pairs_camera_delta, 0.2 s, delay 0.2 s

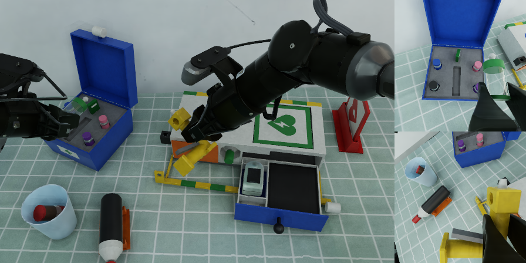R -6 -1 535, -62 39 69, 54 -43 73, 20. L -227 -23 572, 41 -3 91, 88 27 -39, 27. Camera 557, -4 -66 -75

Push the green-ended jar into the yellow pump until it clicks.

R: position x=+0 y=+0 z=+0 rotation rx=+0.0 ry=+0.1 rz=+0.0 grip=-20 | L: position x=+34 y=+31 z=-38 rotation rx=-6.3 ry=+4.1 rz=-3.5 grip=-27
